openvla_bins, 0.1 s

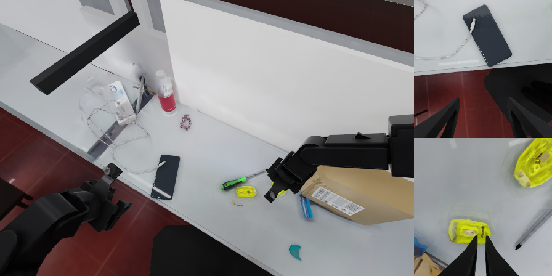R 244 154 635, 0 49 87, -71 -61 34, 10. L -234 163 492, 23 14 96, 83 50 -27, 61. Base. Camera 655, 1 -49 -87

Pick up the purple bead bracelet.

126 132 122 124 128 127 23 134 126 129 127 132 139 154 128 128 128
